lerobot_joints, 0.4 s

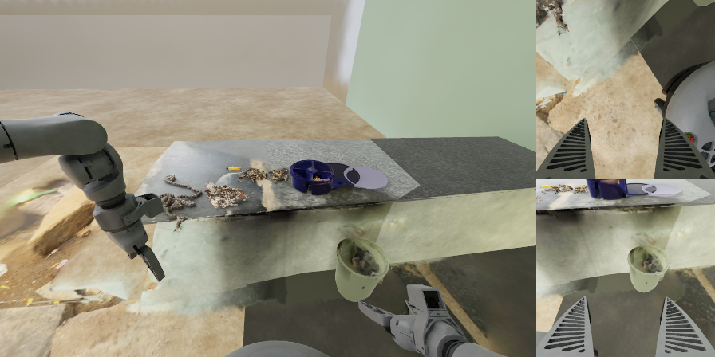R joints -99 -2 15 -151 6 -58 10, 352 -298 11, 71 1 -71, 1 -100 0, 119. L joints -52 74 112 -106 -91 79 1, 420 374 91, 0 0 -100, -52 -85 -1, 119. Base. Camera 40 24 637, 84 0 -55, 0 -100 0
{"right_j1.pos": -99.2, "right_j2.pos": -2.4, "right_j3.pos": 14.7, "right_j4.pos": -151.1, "right_j5.pos": 6.2, "right_j6.pos": -57.5, "right_j7.pos": 9.6, "right_grip.pos": 99, "left_j1.pos": -52.4, "left_j2.pos": 73.8, "left_j3.pos": 111.8, "left_j4.pos": -106.3, "left_j5.pos": -91.0, "left_j6.pos": 79.3, "left_j7.pos": 0.8, "left_grip.pos": 99, "forward.pos": 0.0, "left.pos": 0.0, "turn_left.pos": 0.0}

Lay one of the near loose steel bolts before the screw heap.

{"right_j1.pos": -99.2, "right_j2.pos": -2.4, "right_j3.pos": 14.7, "right_j4.pos": -151.1, "right_j5.pos": 6.2, "right_j6.pos": -57.5, "right_j7.pos": 9.6, "right_grip.pos": 99, "left_j1.pos": -52.4, "left_j2.pos": 73.8, "left_j3.pos": 111.8, "left_j4.pos": -106.3, "left_j5.pos": -90.9, "left_j6.pos": 79.3, "left_j7.pos": 0.8, "left_grip.pos": 99, "forward.pos": 19.2, "left.pos": -0.8, "turn_left.pos": -0.6}
